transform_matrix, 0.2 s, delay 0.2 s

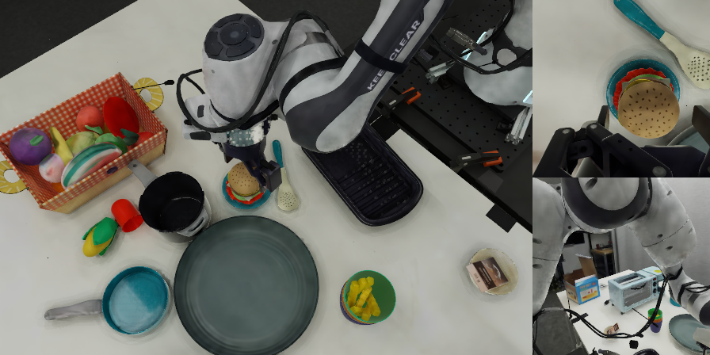R 555 -167 63, -1 0 -100, -9 100 0, 88. Camera 764 124 756, -30 -34 -89, -76 65 1
matrix: -0.996 -0.094 -0.009 0.555 -0.094 0.996 0.002 -0.167 0.009 0.003 -1.000 0.063; gripper: 0.088

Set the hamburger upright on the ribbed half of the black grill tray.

matrix: -0.995 -0.097 -0.007 0.557 -0.097 0.995 0.001 -0.168 0.007 0.002 -1.000 0.047
